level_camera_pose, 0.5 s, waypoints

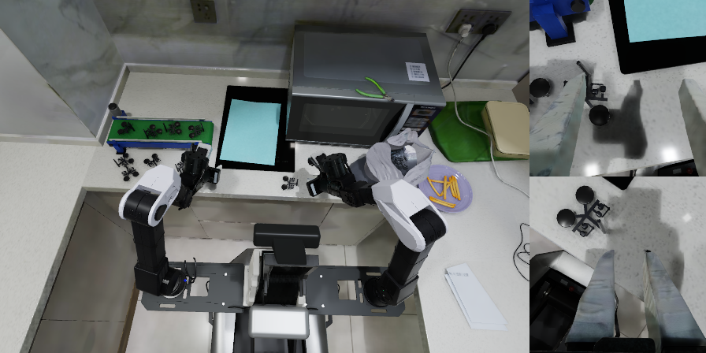R 181 868 442, -31 76 57, 88 0 48, 23. L -174 884 499, 20 63 75, 96 1 -27, 65. Camera 970, 2 89 46, 100 -2 0
R545717361469576557588500548023 L456721375520563575596501473065

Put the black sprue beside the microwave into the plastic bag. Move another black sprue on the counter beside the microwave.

R537722359464577553584501555024 L445722376514562577598500482065
